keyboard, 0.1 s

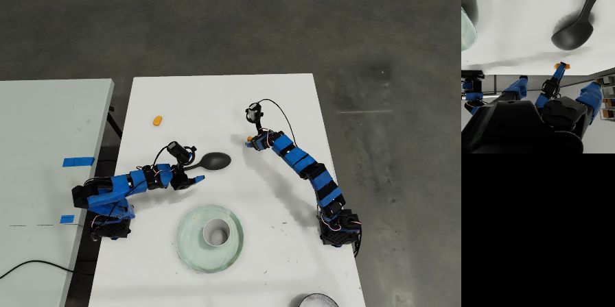R 70 802 475, -34 83 44, 80 1 59, 23. L -101 731 327, 74 59 32, -35 -7 93, 70. Camera 844, 0 88 47, 100 1 0

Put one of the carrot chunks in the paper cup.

R> r1 x23 L> d1 f1 s2 x1
